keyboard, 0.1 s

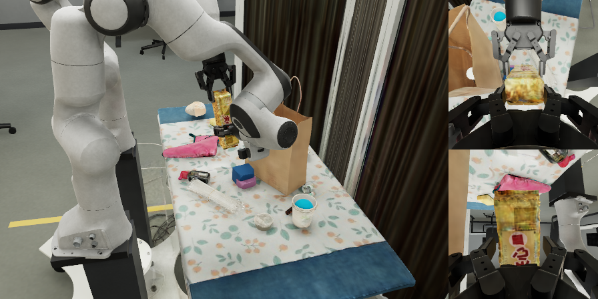R 9 586 1038, -45 38 81, -88 0 -48, 70. L -13 498 1080, 18 92 -35, -88 0 -48, 51. Camera 818, 0 55 84, 100 0 0

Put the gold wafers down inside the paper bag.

R> d2 r3 s5 L> a4 r12 w4 x1
